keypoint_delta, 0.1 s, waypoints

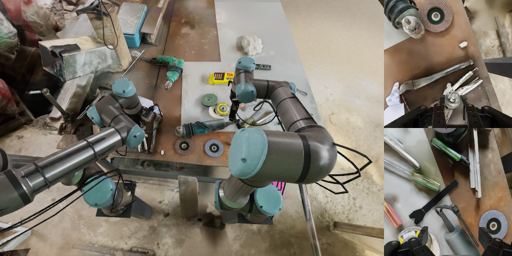R 221 913 555, -1 98 -19, -35 -18 -92, 83. L -244 900 478, 0 100 1, -45 1 -90, 28. Camera 1038, 1 89 46, 100 -1 0

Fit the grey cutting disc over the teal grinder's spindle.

R612499458543488516457520560 L490500499512501523487501473
